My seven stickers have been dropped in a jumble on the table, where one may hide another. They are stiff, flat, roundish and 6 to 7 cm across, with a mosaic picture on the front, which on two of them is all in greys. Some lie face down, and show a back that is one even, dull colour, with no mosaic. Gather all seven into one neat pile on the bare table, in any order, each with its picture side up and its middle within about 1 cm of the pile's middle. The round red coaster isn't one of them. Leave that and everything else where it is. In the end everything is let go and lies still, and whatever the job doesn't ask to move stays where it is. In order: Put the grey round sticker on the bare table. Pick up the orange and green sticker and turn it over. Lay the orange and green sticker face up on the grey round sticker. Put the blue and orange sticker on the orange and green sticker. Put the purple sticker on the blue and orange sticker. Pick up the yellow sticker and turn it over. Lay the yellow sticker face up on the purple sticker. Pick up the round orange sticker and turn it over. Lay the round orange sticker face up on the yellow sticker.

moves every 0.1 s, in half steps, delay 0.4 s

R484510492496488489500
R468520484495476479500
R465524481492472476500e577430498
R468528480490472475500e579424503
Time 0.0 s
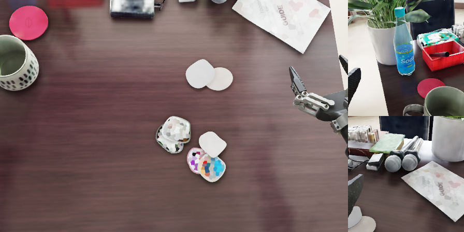C575 R580663321474529592596502527101e594667165 L412656319522524595597501477100e407671162

R466528479490472475500
R466528479492472476500
R465526481492472476500e562436524
R465526481490472475500e563432531
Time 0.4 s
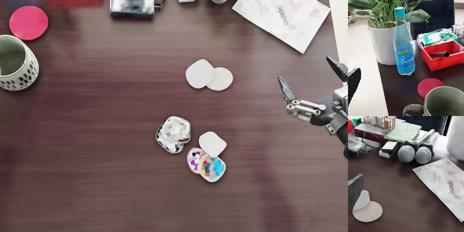C575 R573666319464536586590491542101e602660165 L412656319522524595597501477100e407671162

R464528478490472475500
R466526479492472476500
R463526480492472476500
R462524481492470476500e549440555
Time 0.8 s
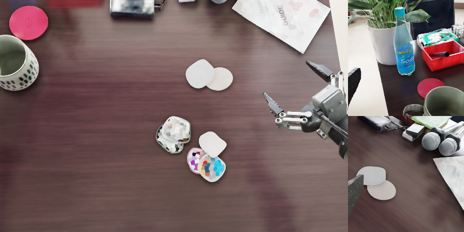C575 R565672315454550573575478562101e616647171 L412656319522524595597501477100e407671162

R461526479492470476500e546436561
R464526478492470476500
R464526478492472476500
R463526480493472474500
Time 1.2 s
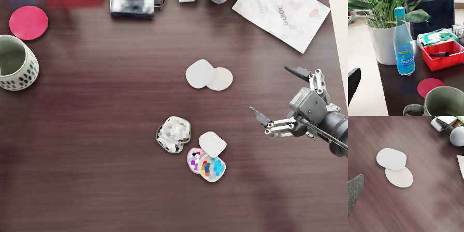C575 R557677311450562560556471577101e626636180 L412656319522524595597501477100e407671162

R462528477490470475500
R462528477490470475500
R466528479492472476500
R466526479492472476500
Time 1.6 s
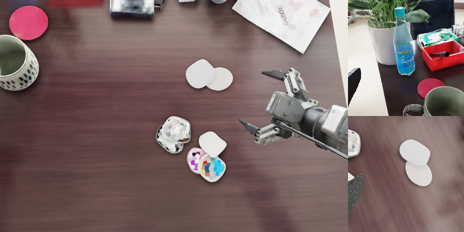C575 R550682307452574547534467588101e633624194 L412656319522524595597501477100e407671162

R466526479492470476500
R465528481492470476500
R468530480490472475500
R468530480490472475500
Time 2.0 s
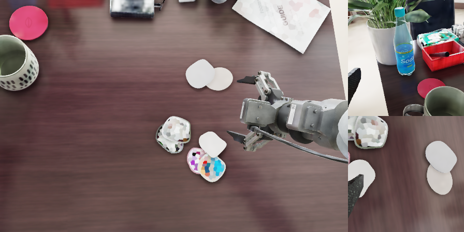C575 R542687303457584532509469595101e636611213 L412656319522524595597501477100e407671162

R469528482492472476500
R469528482492472476500
R469528482492472476500
R469530482492470476500
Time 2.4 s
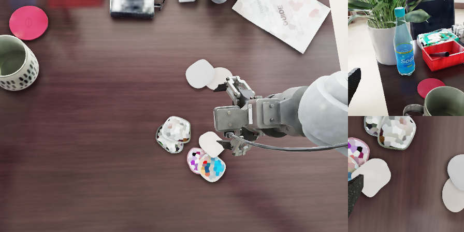C575 R536692299466592520487474596101e633598233 L412656319522524595597501477100e407671162

R480518490496482485500e441454565
R484516492497486487500e441456556
R487518494496484485500
R484518492495482484500
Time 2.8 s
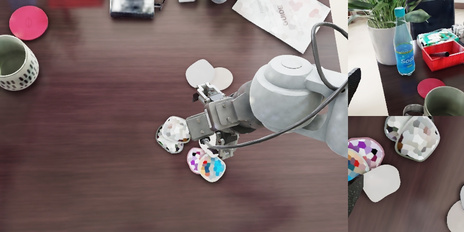C575 R528698295481598508461485591101e620585257 L412656319522524595597501477100e407671162

R490512493495490491500
R493512496498492495500e456474525
R494514495497492492500e449468526
R496512500498490490500
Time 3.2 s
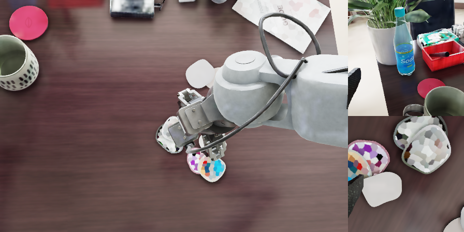C575 R525701293490599504450492586101e608578269 L412656319522524595597501477100e407671162

R496512500497492492500
R495514497497492492500
R493514496497490492500e444476524
R496508498498494495500e460476514
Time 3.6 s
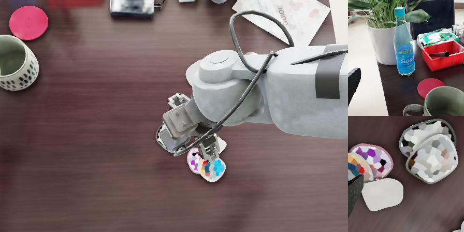C575 R523703292494600502445495584101e600574275 L412656319522524595597501477100e407671162

R503502504
R503500504
hold
hold
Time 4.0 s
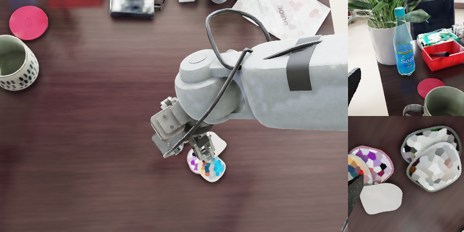C575 R522706291500600499440500580101e592572280 L412656319522524595597501477100e407671162

R497518514500500500483
R497530523500500500483
R497536523500500500487
R497530519e472504515
R498520513e472494511
R503516508
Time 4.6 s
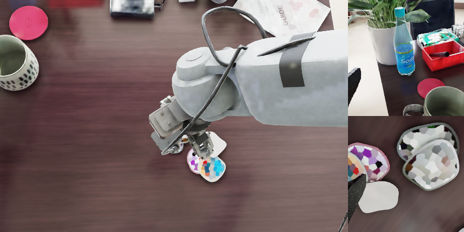C575 R522707293500600499440500580092e589571281 L412656319522524595597501477100e407671162

R501516507
R499518502
R499518502e480498508
R498516504e478494509
